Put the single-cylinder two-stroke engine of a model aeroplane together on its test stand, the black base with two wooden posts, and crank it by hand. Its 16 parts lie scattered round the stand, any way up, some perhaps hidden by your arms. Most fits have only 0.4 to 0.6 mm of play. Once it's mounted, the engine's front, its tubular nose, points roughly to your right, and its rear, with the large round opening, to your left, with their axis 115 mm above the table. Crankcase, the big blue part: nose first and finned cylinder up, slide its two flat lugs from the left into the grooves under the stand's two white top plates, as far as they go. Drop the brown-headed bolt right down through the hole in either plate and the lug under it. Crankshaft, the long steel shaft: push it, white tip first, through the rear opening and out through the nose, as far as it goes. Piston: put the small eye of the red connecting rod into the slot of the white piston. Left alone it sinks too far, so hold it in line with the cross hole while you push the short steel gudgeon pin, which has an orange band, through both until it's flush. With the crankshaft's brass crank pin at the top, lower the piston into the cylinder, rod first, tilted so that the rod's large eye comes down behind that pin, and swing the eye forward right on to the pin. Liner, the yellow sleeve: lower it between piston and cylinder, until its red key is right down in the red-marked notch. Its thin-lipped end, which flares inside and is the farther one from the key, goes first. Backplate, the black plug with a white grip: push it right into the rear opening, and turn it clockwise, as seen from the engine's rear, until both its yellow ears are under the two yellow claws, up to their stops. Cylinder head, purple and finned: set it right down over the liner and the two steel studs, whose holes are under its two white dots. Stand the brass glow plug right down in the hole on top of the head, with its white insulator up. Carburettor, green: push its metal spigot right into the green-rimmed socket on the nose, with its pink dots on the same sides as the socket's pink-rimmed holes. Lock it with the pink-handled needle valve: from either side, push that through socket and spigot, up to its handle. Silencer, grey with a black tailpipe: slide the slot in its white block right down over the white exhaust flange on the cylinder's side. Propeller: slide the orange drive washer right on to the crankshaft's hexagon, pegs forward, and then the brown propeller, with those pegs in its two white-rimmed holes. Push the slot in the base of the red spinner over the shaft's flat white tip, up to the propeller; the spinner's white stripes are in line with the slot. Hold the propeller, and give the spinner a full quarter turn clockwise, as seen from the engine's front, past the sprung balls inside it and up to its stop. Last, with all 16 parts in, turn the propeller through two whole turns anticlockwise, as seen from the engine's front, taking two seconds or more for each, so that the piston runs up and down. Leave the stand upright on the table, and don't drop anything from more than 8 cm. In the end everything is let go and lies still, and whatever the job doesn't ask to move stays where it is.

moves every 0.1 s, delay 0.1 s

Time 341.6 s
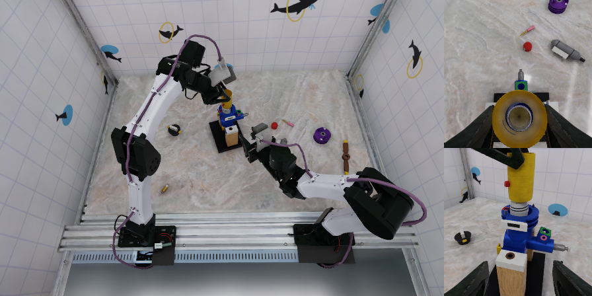C561 R514688373448510585585499552050 L500671400568570522528503404039

L501508500497501498490
L503507498498501498490
L504508497498502498490
L504507498
